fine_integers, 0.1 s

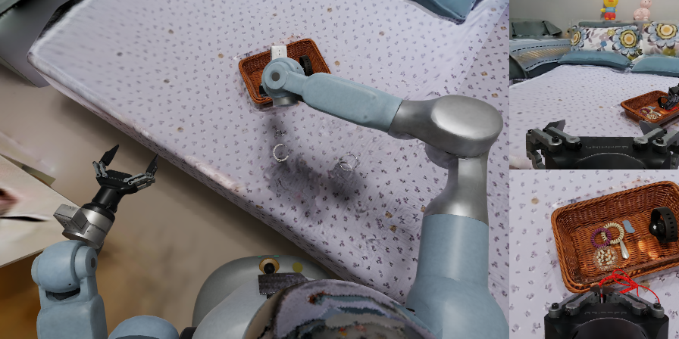R 664 -36 110, 46 1 -89, 2 -100 0, 5. L 419 318 264, 92 -29 -26, -29 -96 3, 104. Camera 123 46 926, 33 -2 -94, -5 -100 0
66411,-3567,11011,-30447,-347,-7422,454,41901,31789,26375,23243,-3226,17689,10360

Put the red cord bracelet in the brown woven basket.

69920,-3152,10814,-30345,-768,-7666,0,41901,31789,26375,23243,-3226,17689,10360
